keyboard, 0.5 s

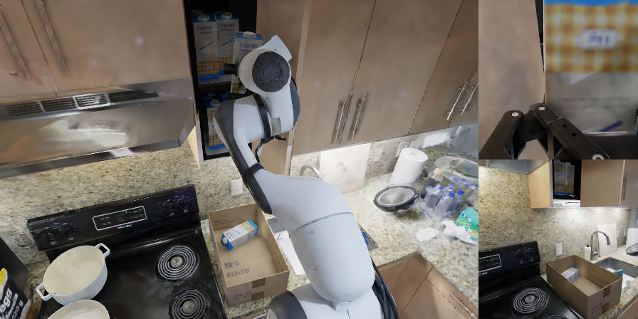R 17 237 805, -10 28 96, -99 -11 -7, 67. Camera 1198, 0 57 82, 100 1 0

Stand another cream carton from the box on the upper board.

> d3 r23 w11 i3 q1 l1 x39
